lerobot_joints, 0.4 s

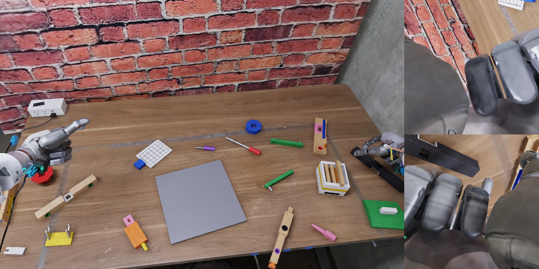R joints -74 -69 11 -101 17 -38 9, 525 -557 107, 25 35 -90, -45 87 22, 43, tips -61 -140 232, -59 -193 232, -26 -147 132, -5 -150 127, 11 -158 120. L joints 59 67 -15 -114 -81 51 14, 579 301 308, 28 -92 -28, 51 39 -77, 94, tips -86 117 216, -89 227 214, -34 149 120, -14 153 120, 4 157 115. Camera 41 66 873, 64 -10 -76, -15 -99 0
{"right_j1.pos": -74.1, "right_j2.pos": -69.2, "right_j3.pos": 11.2, "right_j4.pos": -101.2, "right_j5.pos": 16.5, "right_j6.pos": -38.3, "right_j7.pos": 9.3, "right_grip.pos": 46, "right_thumb_x.pos": -60.7, "right_thumb_y.pos": -139.8, "right_thumb_z.pos": 231.7, "right_index_x.pos": -58.5, "right_index_y.pos": -192.7, "right_index_z.pos": 232.4, "right_middle_x.pos": -26.2, "right_middle_y.pos": -147.2, "right_middle_z.pos": 132.4, "right_ring_x.pos": -5.1, "right_ring_y.pos": -149.9, "right_ring_z.pos": 127.1, "right_little_x.pos": 11.4, "right_little_y.pos": -158.2, "right_little_z.pos": 120.4, "left_j1.pos": 58.8, "left_j2.pos": 67.4, "left_j3.pos": -14.8, "left_j4.pos": -114.1, "left_j5.pos": -80.9, "left_j6.pos": 50.8, "left_j7.pos": 13.5, "left_grip.pos": 100, "left_thumb_x.pos": -86.3, "left_thumb_y.pos": 116.5, "left_thumb_z.pos": 215.7, "left_index_x.pos": -89.5, "left_index_y.pos": 227.2, "left_index_z.pos": 213.7, "left_middle_x.pos": -33.8, "left_middle_y.pos": 149.2, "left_middle_z.pos": 119.5, "left_ring_x.pos": -14.3, "left_ring_y.pos": 153.1, "left_ring_z.pos": 119.5, "left_little_x.pos": 3.8, "left_little_y.pos": 157.2, "left_little_z.pos": 114.6}

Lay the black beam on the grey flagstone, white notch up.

{"right_j1.pos": -72.7, "right_j2.pos": -69.0, "right_j3.pos": 5.5, "right_j4.pos": -96.6, "right_j5.pos": 11.3, "right_j6.pos": -35.1, "right_j7.pos": 5.1, "right_grip.pos": 45, "right_thumb_x.pos": -60.7, "right_thumb_y.pos": -139.8, "right_thumb_z.pos": 231.7, "right_index_x.pos": -58.5, "right_index_y.pos": -192.7, "right_index_z.pos": 232.4, "right_middle_x.pos": -26.2, "right_middle_y.pos": -147.2, "right_middle_z.pos": 132.4, "right_ring_x.pos": -5.1, "right_ring_y.pos": -149.9, "right_ring_z.pos": 127.1, "right_little_x.pos": 11.4, "right_little_y.pos": -158.2, "right_little_z.pos": 120.4, "left_j1.pos": 58.8, "left_j2.pos": 67.4, "left_j3.pos": -14.8, "left_j4.pos": -114.1, "left_j5.pos": -80.9, "left_j6.pos": 50.8, "left_j7.pos": 13.5, "left_grip.pos": 100, "left_thumb_x.pos": -86.3, "left_thumb_y.pos": 116.5, "left_thumb_z.pos": 215.7, "left_index_x.pos": -89.5, "left_index_y.pos": 227.2, "left_index_z.pos": 213.7, "left_middle_x.pos": -33.8, "left_middle_y.pos": 149.2, "left_middle_z.pos": 119.5, "left_ring_x.pos": -14.3, "left_ring_y.pos": 153.1, "left_ring_z.pos": 119.5, "left_little_x.pos": 3.8, "left_little_y.pos": 157.2, "left_little_z.pos": 114.6}
